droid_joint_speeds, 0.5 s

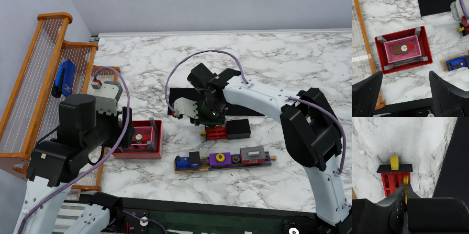R joints 45 123 98 -52 -11 -52, 312 17 38, -1 30 -95, 99 13 4, 5. L joints -13 40 56 -55 -1 -2, 201 259 222, 76 -15 -64, -18 -98 1, 70. Camera -128 5 865, 49 14 -86, 8 -99 -12

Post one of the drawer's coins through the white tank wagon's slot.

[-0.08, -0.10, 0.34, -0.45, 0.02, 0.12, 1.00, 0.00, 0.00, 0.00, 0.00, 0.00, 0.00, 0.17]
